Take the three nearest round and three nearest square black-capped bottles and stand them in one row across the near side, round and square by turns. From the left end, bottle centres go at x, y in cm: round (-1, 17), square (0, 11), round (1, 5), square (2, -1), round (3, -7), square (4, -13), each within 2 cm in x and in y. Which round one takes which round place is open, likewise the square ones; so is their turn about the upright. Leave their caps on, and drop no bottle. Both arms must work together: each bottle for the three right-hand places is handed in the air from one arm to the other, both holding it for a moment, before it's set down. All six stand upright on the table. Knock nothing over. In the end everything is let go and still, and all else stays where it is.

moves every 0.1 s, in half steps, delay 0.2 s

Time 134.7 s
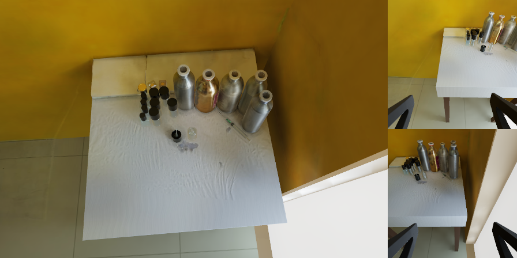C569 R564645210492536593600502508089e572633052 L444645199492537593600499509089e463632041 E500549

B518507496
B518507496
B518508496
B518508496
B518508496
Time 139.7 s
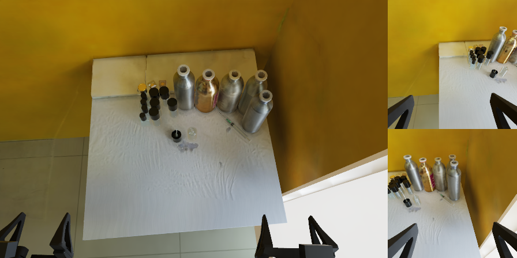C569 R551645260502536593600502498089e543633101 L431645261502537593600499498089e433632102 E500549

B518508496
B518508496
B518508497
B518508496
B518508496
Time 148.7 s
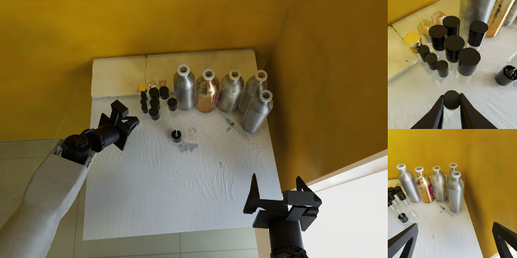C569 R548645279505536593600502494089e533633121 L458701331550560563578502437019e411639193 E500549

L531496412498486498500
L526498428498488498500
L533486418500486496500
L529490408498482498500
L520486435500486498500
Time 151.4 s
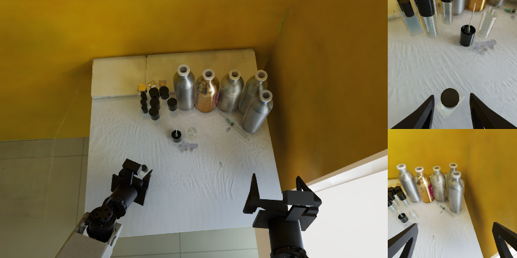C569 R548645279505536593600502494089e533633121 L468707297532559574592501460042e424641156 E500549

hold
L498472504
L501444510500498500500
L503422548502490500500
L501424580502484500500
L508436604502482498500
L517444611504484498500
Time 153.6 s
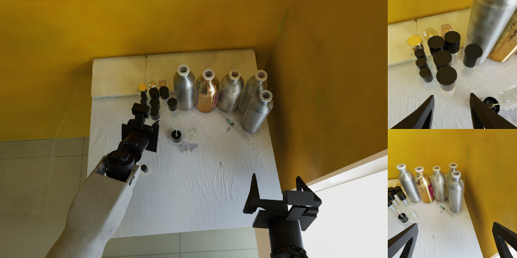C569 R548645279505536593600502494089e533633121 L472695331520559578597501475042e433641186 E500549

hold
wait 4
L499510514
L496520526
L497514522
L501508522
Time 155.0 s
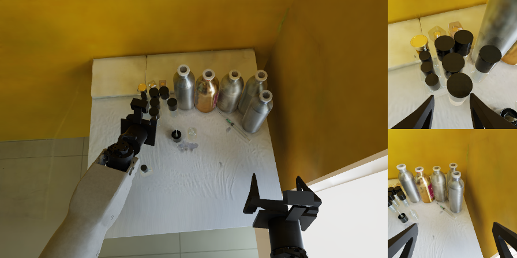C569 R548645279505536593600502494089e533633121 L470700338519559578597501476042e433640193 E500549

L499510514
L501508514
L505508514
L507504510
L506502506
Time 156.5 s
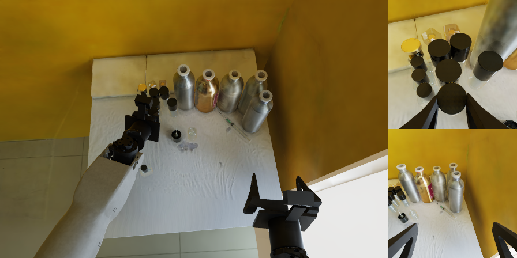C569 R548645279505536593600502494089e533633121 L472702341520559578597501475032e432639197 E500549

L508476469500498500494
L512464437502500498504
L507468409
L505478381e467514388
L500490368e463510380
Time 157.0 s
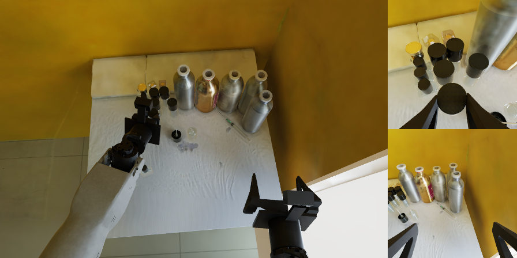C569 R548645279505536593600502494089e533633121 L474694332519558579597500477032e431641187 E500549

L515494375
L533494386
L545504411
L542512435
L526522460
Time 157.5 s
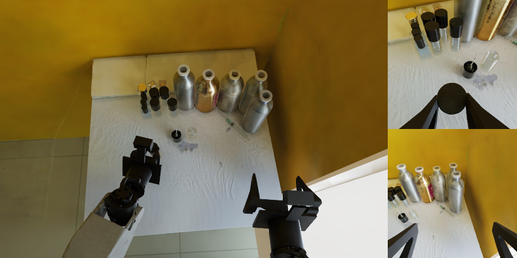C569 R548645279505536593600502494089e533633121 L478694304519559578597501476031e426642165 E500549

L515528475
L507530488
L506528492
L504520496
L504516498
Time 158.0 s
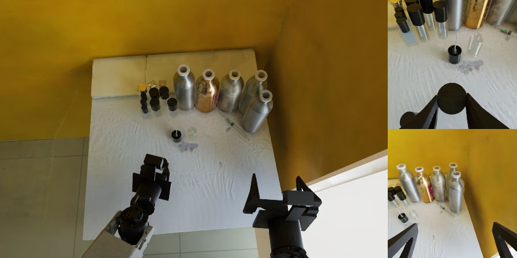C569 R548645279505536593600502494089e533633121 L482699298519559578597501476031e428642159 E500549

L504510502
L504506502e492502508
L504504500e492500506
L506502498
hold
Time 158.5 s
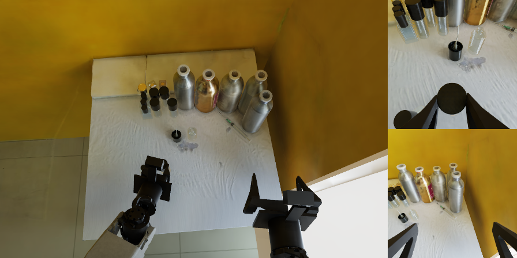C569 R548645279505536593600502494089e533633121 L483702298519559579597501476031e428642160 E500549

hold
hold
L500502500498500500520
L500502500498500500520
L500502500500500500513
hold
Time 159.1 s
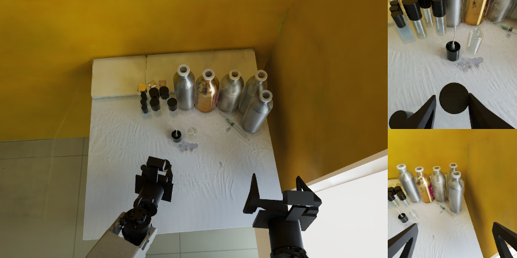C569 R548645279505536593600502494089e533633121 L483702298519559579597501476049e428642160 E500549

hold
hold
hold
L500470500
L500442500
L491414513502502500500
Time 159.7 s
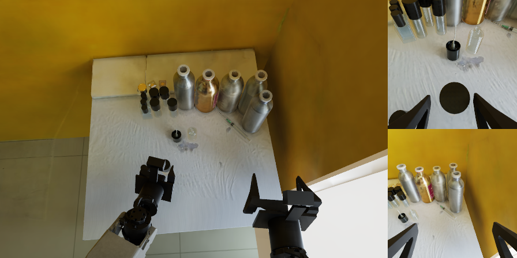C569 R548645279505536593600502494089e533633121 L483702298519559578597501476050e427642160 E500549

L479406523504504500500
L449450547506508500500
L426492569508510498500
L409522582508510500500
L409522582510510501500
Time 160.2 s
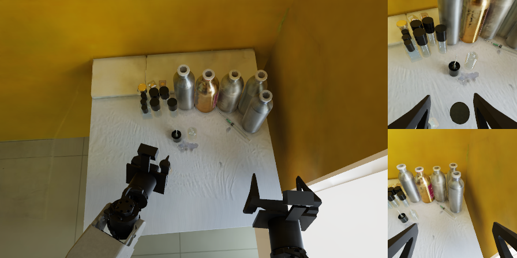C569 R548645279505536593600502494089e533633121 L477687305526556578595499470050e421642164 E500549

L422520577508510502500
L426520575508510500500
L450522569506508500500
L466522564
L493518551
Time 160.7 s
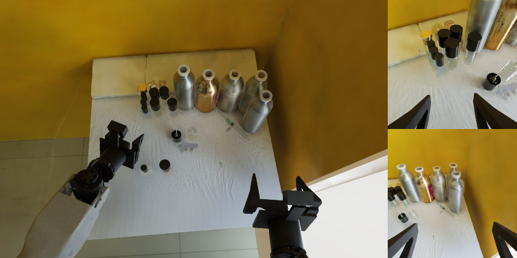C569 R548645279505536593600502494089e533633121 L458694323533551580592501461050e410641178 E500549

L510514541502502498500
L522514529
L519514523
L515508519
L515506515
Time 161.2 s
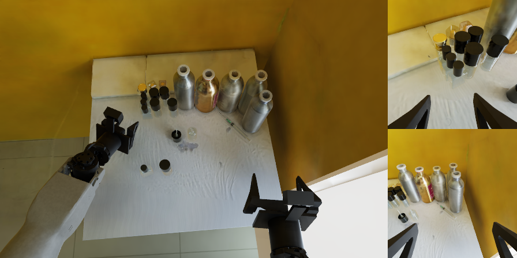C569 R548645279505536593600502494089e533633121 L456698333532551580592502461050e410640189 E500549

L515504511
L512504507
L510502503
L508500502
L508500500
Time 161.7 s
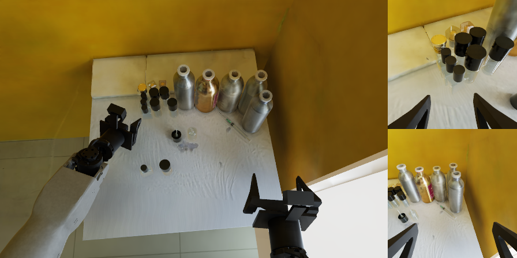C569 R548645279505536593600502494089e533633121 L457700336533551580592501462050e412640192 E500549

L508500500
L506500500
hold
hold
hold
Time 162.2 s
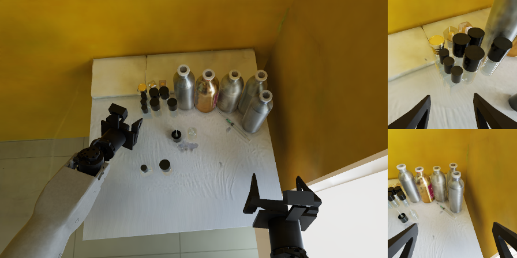C569 R548645279505536593600502494089e533633121 L458700336533550580592501461050e413640193 E500549

L511508511500500500480
L522514525500500500480
L519508521500500500490
L517504521
L511506523
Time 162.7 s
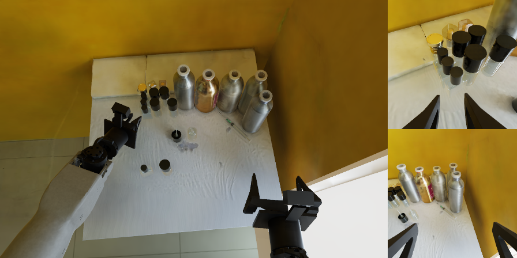C569 R548645279505536593600502494089e533633121 L461702339533551580592501461029e415639196 E500549

L509516519
L509504513
L507502514
L505506512
L505510512
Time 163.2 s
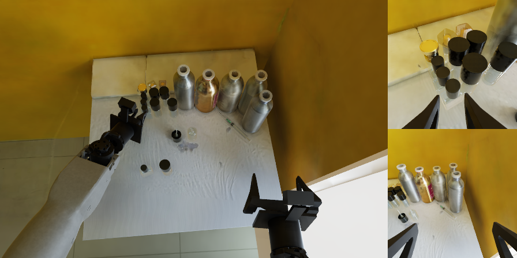C569 R548645279505536593600502494089e533633121 L463704343533550580592501461029e418638201 E500549

L507506514
L507506514
L505504512
L504502508
hold
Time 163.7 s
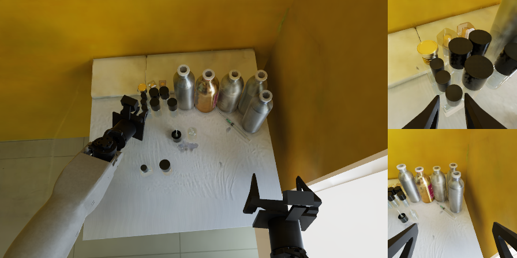C569 R548645279505536593600502494089e533633121 L464706346533550580592501461029e420637204 E500549

hold
hold
hold
R477518509500488498475 L502500498500500500483
R455534517502476498475 L504500498500500500483
R434558528502462498487 L498500498500500500491
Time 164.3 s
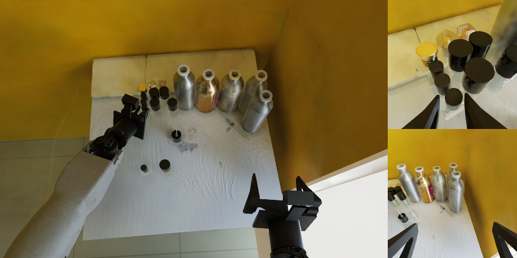C569 R547646279503536593600502496077e536633122 L464706346533550580592501461021e421637205 E500549

R426564536504458498500 L492500500500500500494
R422568541504454498500 L479488489500500500494
R422566541504454498500 L471476478500500500494
R424566541504454498500 L477458453500510500504
R426566543504456500500 L478452437500518500500
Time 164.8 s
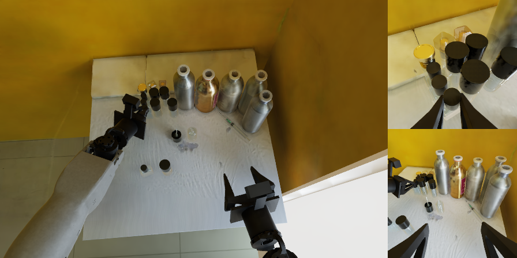C569 R526663286468534589594502534062e548636131 L465703344534550580592501460019e418638202 E500549

R425566545504456500500 L510448431502532500500
R425566547504456500500 L542452431500542502500
R427558547504458500500 L562454430500548502500
R460534536502476498500 L530460468502526500500
R462530536502476500500 L526460470502526500500
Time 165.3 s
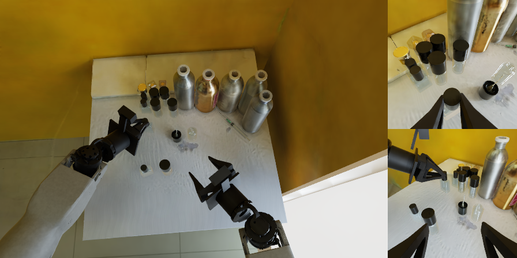C569 R504681294435531569573502568062e557639151 L472692326557551565575500434019e404638193 E500549

R467520522502480502500 L515476481502518502500
R452536529498478498500 L517470475502522502500
R433524546502474500500 L522468467502526500500
R431522552502480500500 L524466464502526500500
R443506554504490502500 L511472475502520502500
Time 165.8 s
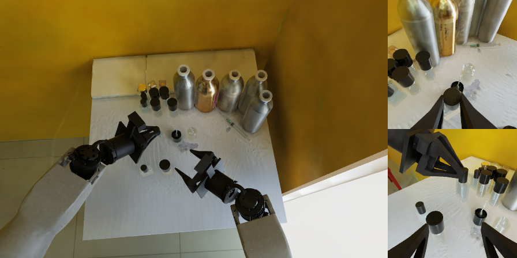C569 R494691300422532554557502582062e556640167 L481686317570550551559499419019e398636193 E500549

R454502537504494502500 L501482482502514502500
R463510524 L497484486502510500500
R471512514 L497490488502508500500
R477508511 L499492488500506500500
R481504511 L498494494
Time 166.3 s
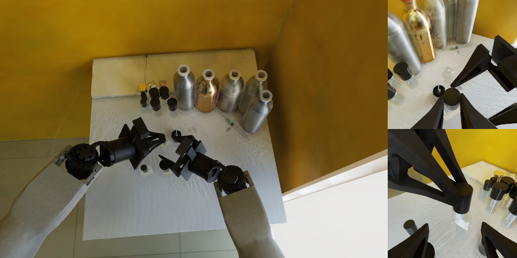C569 R484692309419530550553501585062e550640181 L483682312576550542549500413019e393635194 E500549

R485502511 L496494500
R491496509 L496498502
R494498504 L496498502
L496498502
hold
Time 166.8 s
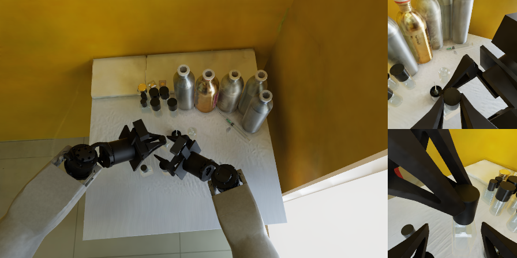C569 R481693310419530550553501585063e548640183 L483681311576550541547500412019e392634194 E500549

hold
R496498500
hold
hold
hold
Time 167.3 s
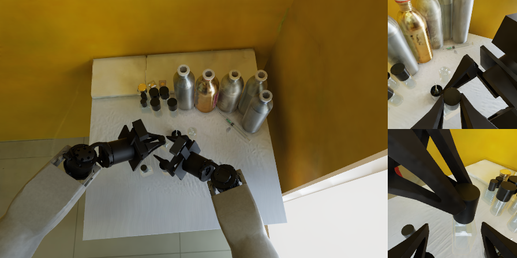C569 R481694310419530550553501585063e547640183 L483681311576550541547500412019e392634194 E500549

hold
R504500506500500500460
R507500512500500500460
R507498510500500500464
R504496506500500500485
R500500500498500500494
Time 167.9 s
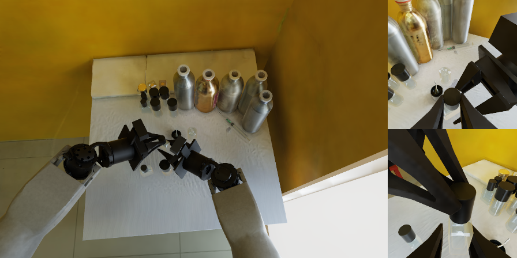C569 R482694312419530551553500585020e547640184 L483681311576550541547500412019e392634194 E500549

R500500500498500500494
R500500500500500500494
R500498500500500500504
R500498500
R500500498
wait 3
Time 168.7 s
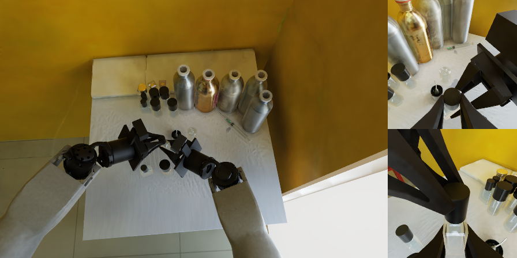C569 R482694312419531551553501585020e547640184 L483681311576550541547500412019e392634194 E500549

L500500498500500500518
L500500498500500500518
L500500500500500500512
hold
hold
hold
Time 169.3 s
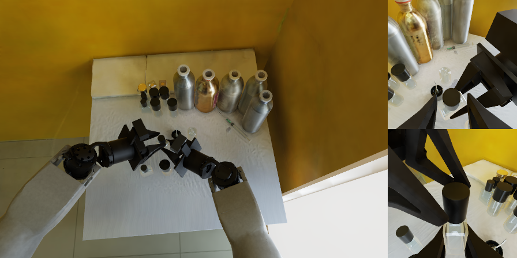C569 R481693312419530551553500585020e547640184 L483681311576550541547500412035e391634193 E500549

hold
L480484497500496500500
L458466495500492500500
R528506494500510500500 L443484512500476500500
R555514489500520500500 L438520530500464502500
R591528474498534500500 L448546533496460500500
R616544463496542500500 L468550530496462498500
R624548457496544500500 L470548536498462498500
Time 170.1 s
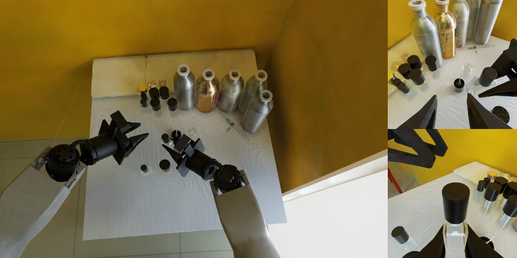C569 R489693312426529561563499577020e548641178 L468679319564550559566503425035e391635189 E500549

R618544455498544500500 L468546538498462498500
R606536462498540500500 L463544544498462498500
R594534466498538502500 L466540542498462496500
R563542476498530502500 L483540543498472496500
R537544488500524502500 L499538546500480496500
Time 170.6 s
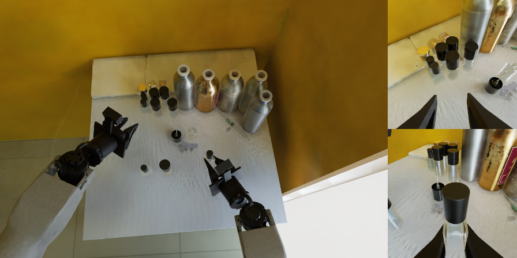C569 R520705302455531584588500548020e549641161 L457690329540551576588503452035e403639187 E500549

R516546495500516502500 L507528546500488498500
R506544496500514502500 L514516541
R500534500500510500500 L514510533
R498524504500506500500 L512510527
R498514506 L511508519
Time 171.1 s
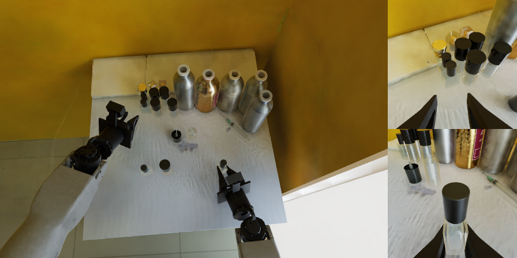C569 R526716300468531590594501533020e544642158 L457697338533550580592501462035e412639193 E500549

R500512506500504500500 L513508513
R500510504 L513508509
R498508504 L511506509
R498504504 L506502506
R500502504 L506500504
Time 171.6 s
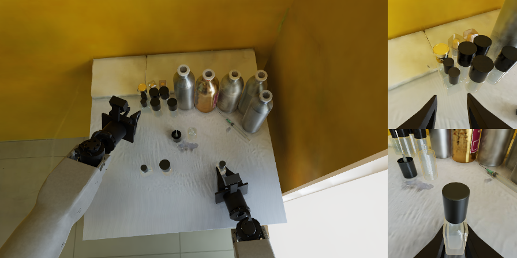C569 R526718301470531591595501531020e542642160 L458700342533550580592501462035e414639197 E500549

L506500500
L506500500
L504502500
L506502500
L504500500
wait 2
